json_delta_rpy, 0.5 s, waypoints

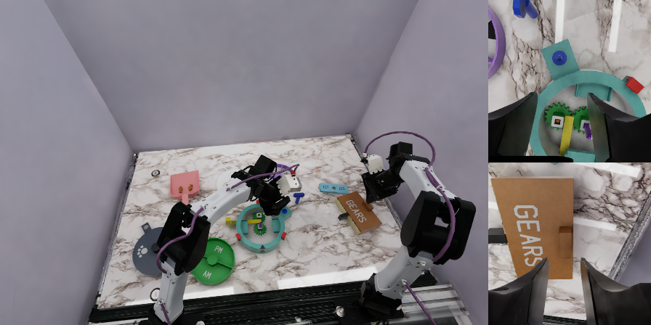R 338 -441 105, 33 7 -94, 24 -97 1, 36. L 339 -72 108, 7 -66 -75, -99 -11 0, 56. Camera -100 73 882, 65 -4 -76, -9 -100 -2

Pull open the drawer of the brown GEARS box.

{"right": {"position": {"x": -1.1, "y": 1.6, "z": -3.3}, "rotation": {"roll": 0.8, "pitch": 0.3, "yaw": 0.2}, "grip": 0.35}, "left": {"position": {"x": -36.1, "y": -218.8, "z": -23.3}, "rotation": {"roll": -25.4, "pitch": -2.5, "yaw": 8.2}}}
